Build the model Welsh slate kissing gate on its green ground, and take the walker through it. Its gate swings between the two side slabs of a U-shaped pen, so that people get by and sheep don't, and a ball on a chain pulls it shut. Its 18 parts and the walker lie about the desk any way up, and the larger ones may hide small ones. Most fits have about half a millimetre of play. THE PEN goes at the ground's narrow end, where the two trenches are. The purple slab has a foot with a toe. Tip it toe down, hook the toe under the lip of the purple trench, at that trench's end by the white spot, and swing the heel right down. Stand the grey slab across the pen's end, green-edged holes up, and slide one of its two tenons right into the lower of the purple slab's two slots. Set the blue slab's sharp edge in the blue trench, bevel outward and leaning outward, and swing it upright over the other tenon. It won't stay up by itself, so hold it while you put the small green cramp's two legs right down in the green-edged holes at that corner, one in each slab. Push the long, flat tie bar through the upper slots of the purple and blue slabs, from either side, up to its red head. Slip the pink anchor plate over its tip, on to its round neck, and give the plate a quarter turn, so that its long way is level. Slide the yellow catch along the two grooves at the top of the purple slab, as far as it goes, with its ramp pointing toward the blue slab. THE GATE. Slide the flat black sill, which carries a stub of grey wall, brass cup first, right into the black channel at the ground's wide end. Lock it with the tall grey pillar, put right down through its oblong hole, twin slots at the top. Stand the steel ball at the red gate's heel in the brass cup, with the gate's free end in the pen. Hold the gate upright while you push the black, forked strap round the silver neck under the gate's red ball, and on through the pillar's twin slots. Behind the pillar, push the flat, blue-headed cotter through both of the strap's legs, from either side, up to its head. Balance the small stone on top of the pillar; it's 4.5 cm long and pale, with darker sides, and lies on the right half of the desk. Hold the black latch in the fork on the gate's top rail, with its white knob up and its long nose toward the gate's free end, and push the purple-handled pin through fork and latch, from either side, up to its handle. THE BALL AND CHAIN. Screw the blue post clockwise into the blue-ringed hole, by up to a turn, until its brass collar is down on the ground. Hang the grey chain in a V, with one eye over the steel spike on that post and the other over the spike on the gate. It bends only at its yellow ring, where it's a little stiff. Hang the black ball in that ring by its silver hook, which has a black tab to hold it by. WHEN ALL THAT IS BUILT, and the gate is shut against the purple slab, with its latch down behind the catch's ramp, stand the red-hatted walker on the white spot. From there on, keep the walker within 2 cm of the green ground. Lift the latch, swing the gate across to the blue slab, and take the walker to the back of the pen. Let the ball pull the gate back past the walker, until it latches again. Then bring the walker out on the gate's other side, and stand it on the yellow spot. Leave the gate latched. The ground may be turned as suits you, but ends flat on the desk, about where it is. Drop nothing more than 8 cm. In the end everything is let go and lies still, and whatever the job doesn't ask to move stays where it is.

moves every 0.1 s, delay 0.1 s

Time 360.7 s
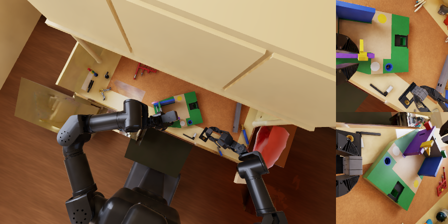C583 R565761251444570543560499580032e598681147 L507744267548587511523499403018e403682246

R504501514500505499490
R503501514500505500490
R504501515500506500490
R504501514499506500490
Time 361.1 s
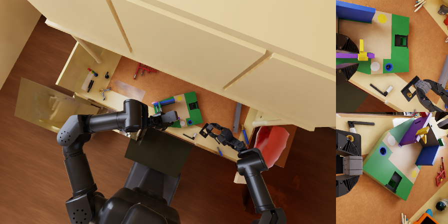C583 R566760257447570548566498575032e597680150 L507744267548587511523499403018e403682246

R503501510499504500490
R503502511500504499490
R504503513500504499490
R503502514499504500490
